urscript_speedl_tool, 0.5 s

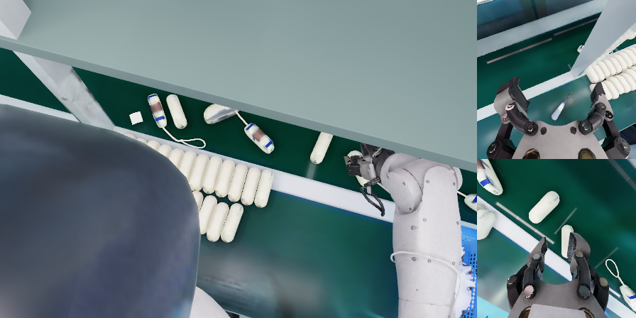R 270 874 274, -20 86 46, 92 0 40, 39. L -470 730 355, 51 57 65, 79 -1 -61, 121. Camera 961, 0 96 29, 100 0 0

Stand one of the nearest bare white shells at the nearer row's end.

speedl(in_tool([-0.036, 0.030, 0.011, 0.01, -0.01, -0.02]), a=5) # right
rq_move(173) # right
speedl(in_tool([0.000, 0.000, 0.000, 0.00, 0.00, 0.00]), a=5) # left
rq_move(0) # left
